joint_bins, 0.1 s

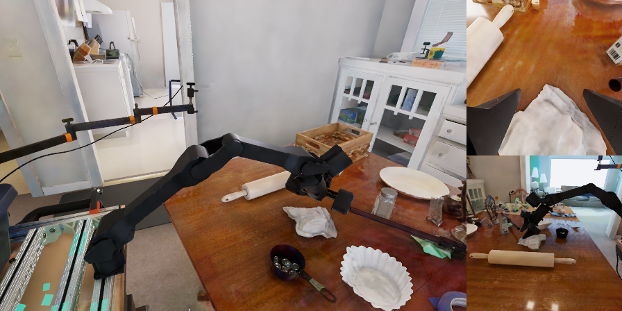R joints -6 143 123 -34 -23 -28, 617 6 59, 57 33 -75, 50 -86 0, 85. Camera 151 -478 524, 30 84 -46, 94 -33 1

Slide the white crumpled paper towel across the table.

128 131 128 131 127 128 255
